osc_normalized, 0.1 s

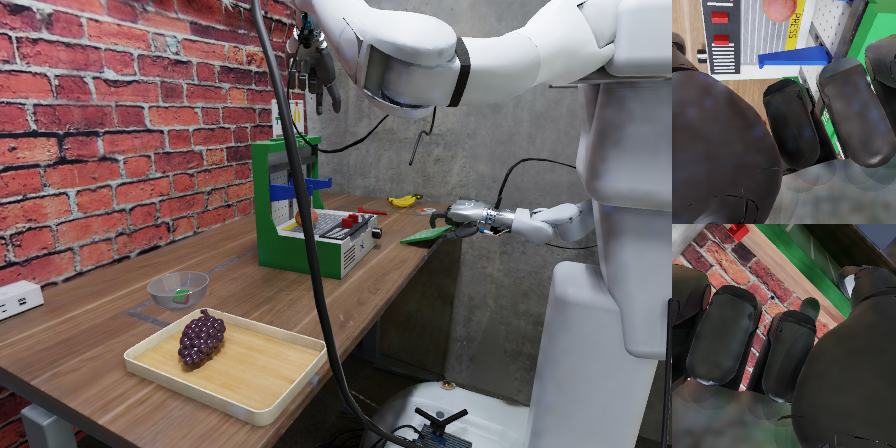R 317 -225 42, 72 -17 -67, -65 15 -74, 22, tips -17 -140 245, -16 -171 246, -3 -137 150, 18 -140 143, 34 -152 127. L 500 156 409, -12 -1 -99, 84 -53 -9, 72, tips -55 125 240, -55 209 239, -19 146 142, 0 150 131, 19 159 122. Camera 42 970 418, 45 -85 -28, -88 -47 0

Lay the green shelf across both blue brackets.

[0.005, 0.002, 0.021, 0.000, 0.000, 0.000, 0.55, 0.000, 0.000, 0.000, 0.000, 0.000, 0.000, 0.000, 0.000, 0.000, 0.000, 0.000, 0.000, 0.000, 0.000, 0.000, 0.000, 0.000, 0.000, 0.000, 0.000, 0.000, -0.59, 0.000, 0.000, 0.000, 0.000, 0.000, 0.000, 0.000, 0.000, 0.000, 0.000, 0.000, 0.000, 0.000, 0.000, 0.000]
